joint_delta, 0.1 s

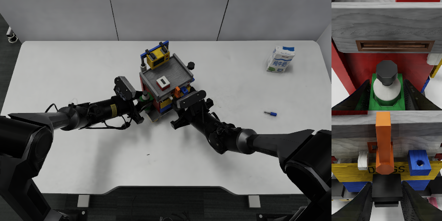R joints 41 106 -44 12 -29 -10, 362 -22 99, 71 50 -50, 57 -82 0, 30. L joints -14 108 -44 59 -41 -24, 379 87 96, 50 -71 -49, -82 -58 -1, 32. Camera -14 16 840, 43 1 -90, 2 -100 0

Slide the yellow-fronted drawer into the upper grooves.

R503483527500493505470 L500500500500500500468
